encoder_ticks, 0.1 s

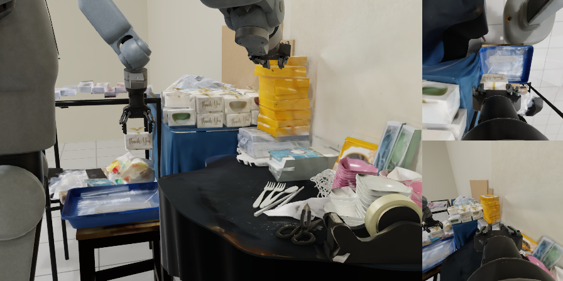R joints 61 38 -103 102 100 1 -9, 610 -56 329, 58 72 -38, 78 -62 1, 25. L joints 99 42 -30 -112 -31 22 38, 354 427 66, 3 21 -98, -99 14 0, 75. Camera 118 -893 379, 35 91 -24, 93 -36 0
2740,2484,877,3214,3186,2058,1945,25,3171,2529,1712,771,1699,2297,2481,75

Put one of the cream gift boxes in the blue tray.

2740,2484,877,3214,3186,2058,1945,26,3255,2519,1682,797,1700,2311,2439,62
